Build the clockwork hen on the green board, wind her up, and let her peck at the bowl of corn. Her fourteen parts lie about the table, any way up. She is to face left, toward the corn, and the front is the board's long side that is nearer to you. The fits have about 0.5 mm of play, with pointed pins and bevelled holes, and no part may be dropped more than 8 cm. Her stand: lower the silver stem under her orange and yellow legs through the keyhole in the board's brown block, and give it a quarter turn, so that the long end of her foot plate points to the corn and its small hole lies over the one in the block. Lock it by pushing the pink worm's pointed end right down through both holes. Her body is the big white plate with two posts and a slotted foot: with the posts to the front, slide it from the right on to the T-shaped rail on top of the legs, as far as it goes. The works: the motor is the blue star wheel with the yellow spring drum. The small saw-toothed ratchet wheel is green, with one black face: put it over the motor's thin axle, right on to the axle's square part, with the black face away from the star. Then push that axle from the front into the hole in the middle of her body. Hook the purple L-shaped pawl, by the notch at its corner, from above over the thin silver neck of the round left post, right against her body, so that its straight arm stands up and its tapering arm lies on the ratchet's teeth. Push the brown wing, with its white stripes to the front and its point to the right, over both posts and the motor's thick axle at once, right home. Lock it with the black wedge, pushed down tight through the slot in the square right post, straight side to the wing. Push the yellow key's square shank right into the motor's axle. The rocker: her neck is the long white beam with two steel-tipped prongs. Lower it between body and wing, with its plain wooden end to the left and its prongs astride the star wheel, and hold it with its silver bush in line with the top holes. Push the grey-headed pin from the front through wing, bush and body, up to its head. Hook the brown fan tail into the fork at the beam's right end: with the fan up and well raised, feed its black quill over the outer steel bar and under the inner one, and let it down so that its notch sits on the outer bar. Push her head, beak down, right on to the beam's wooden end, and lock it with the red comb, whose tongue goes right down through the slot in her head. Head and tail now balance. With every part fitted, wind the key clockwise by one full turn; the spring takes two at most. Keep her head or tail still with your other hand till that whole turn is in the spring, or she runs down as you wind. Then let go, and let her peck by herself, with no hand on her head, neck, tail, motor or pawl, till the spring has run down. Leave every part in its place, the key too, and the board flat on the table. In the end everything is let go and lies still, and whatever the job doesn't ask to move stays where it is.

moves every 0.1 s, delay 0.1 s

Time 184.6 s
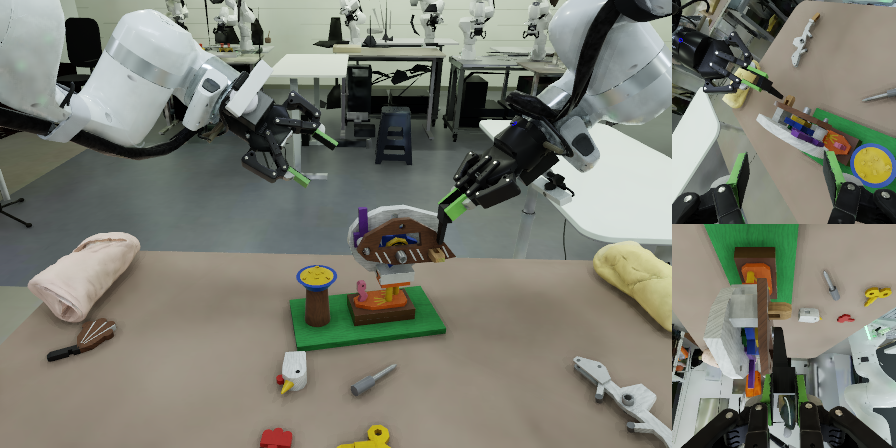C527 R543579415429568486521501402022e606510308 L496563424583553481447563443070e415513319

hold
hold
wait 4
R498504502
R496507504501499500490
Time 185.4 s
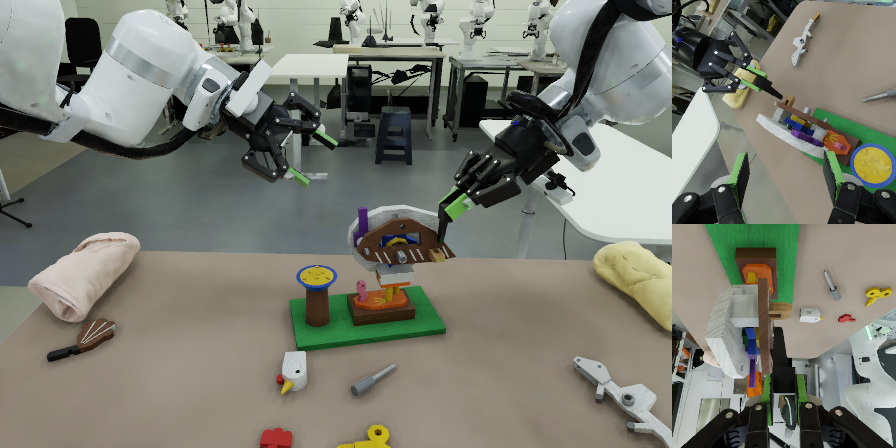C527 R543579415429569486520501402022e606510308 L496563424583553481447563443070e415513319

R496511504
R498511503
R501510501
R500509500
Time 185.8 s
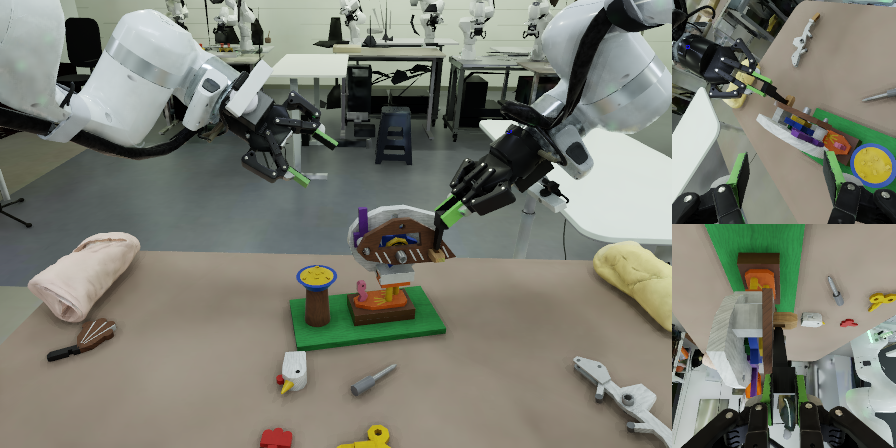C527 R542583416429569486521502402022e605511309 L496563424583553481447563443070e415513319

R500506500
R499502501
hold
hold
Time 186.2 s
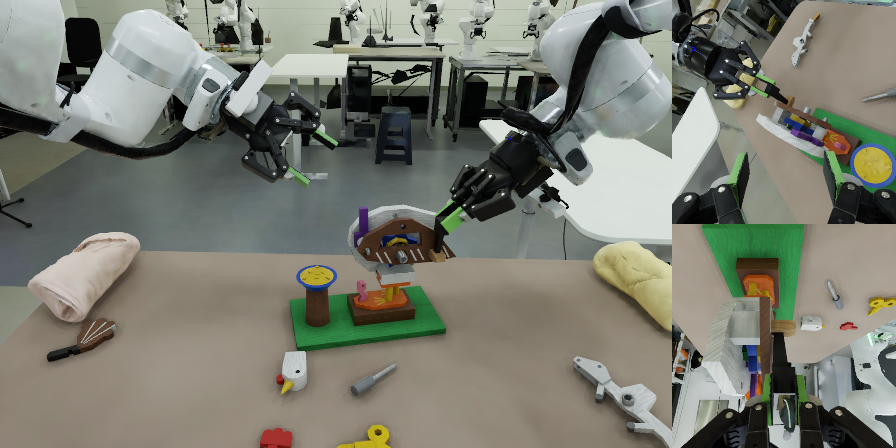C527 R542585416429569486521502402022e606511310 L496563424583553481447563443070e415513319

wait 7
R500505500
R500509500
R500513500
R500512500
R501511500
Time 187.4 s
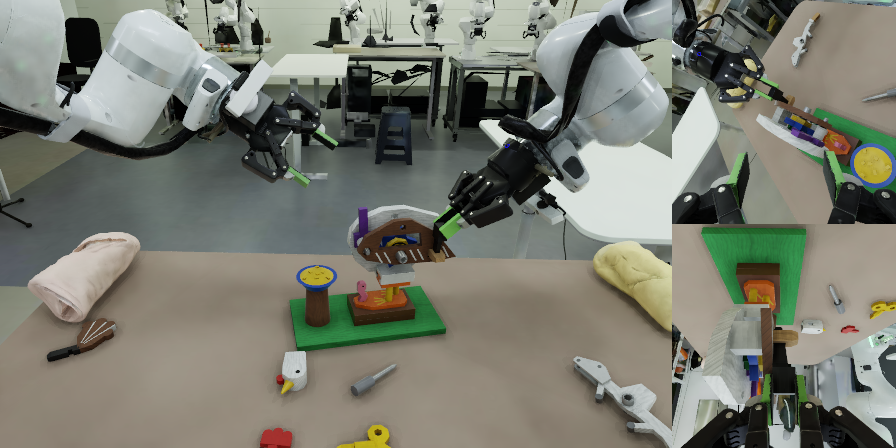C527 R542589416429569486521502402022e606511311 L496563424583553481447563443070e415513319

R501510500
R501507500
R500506500
R500506500
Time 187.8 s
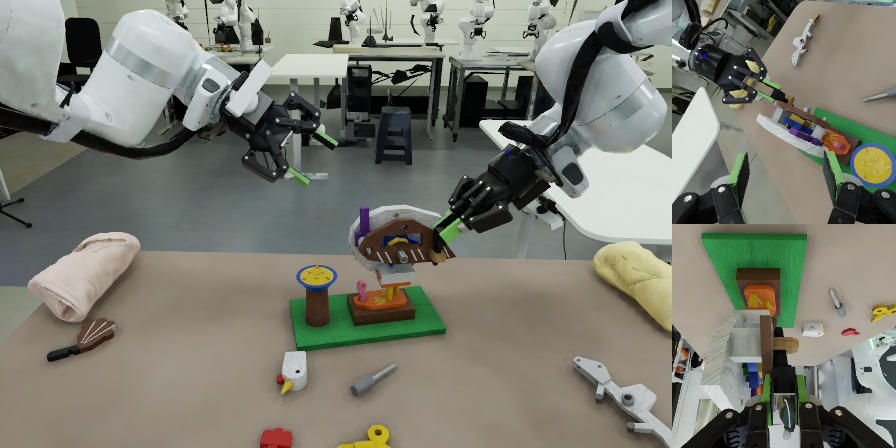C527 R543590417428568486521502402022e606512311 L496563424583553481447563443070e415513319

R499506500
R499506500
R500506500
R500506500
R499506500
R499506500
R500505500
R500506500
R499506500
R499506500
R500503500
R501500499
R501500499500500500514
R501500499500500500508
R501500499500500500508
hold
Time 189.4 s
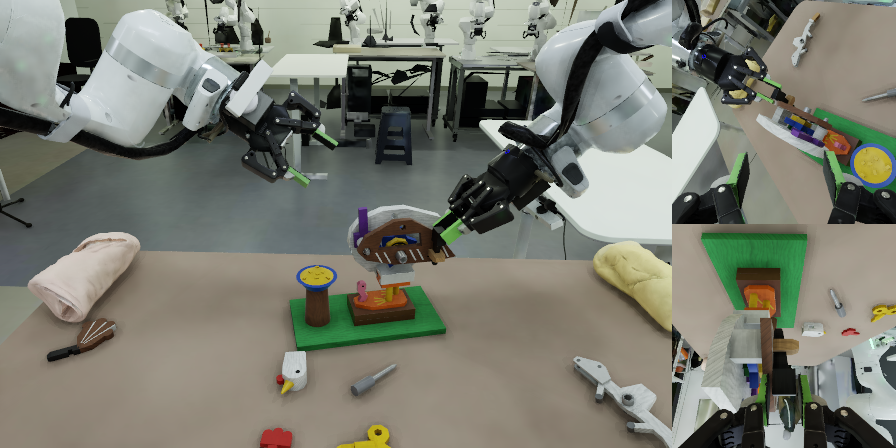C527 R543590417428568486521502402029e606512311 L496563424583553481447563443070e415513319

hold
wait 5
R507493502
R514486503
R511479490500501496540
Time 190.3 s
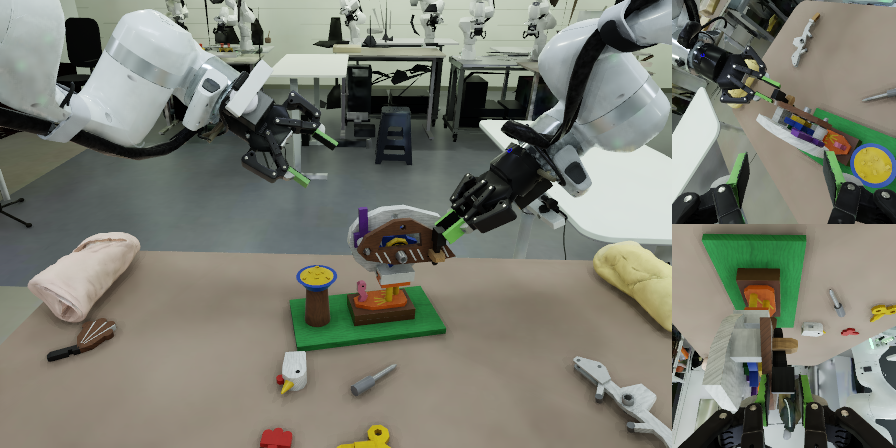C527 R544589417428568486521503402029e606511310 L496563424583553481447563443070e415513319

R503479476500501492540
R485489454502502488540
R476499444502503486533
R473515440502503485524
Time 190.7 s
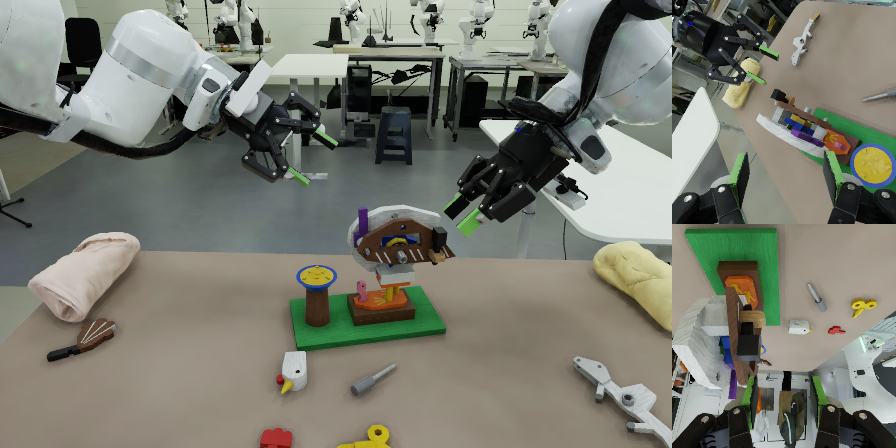C527 R543582404436576488520501402055e603506296 L496563424583553481447563443070e415513319

R473519444502503485515
R477529449502503487506
R478534450502502487500
R479539453502502488500
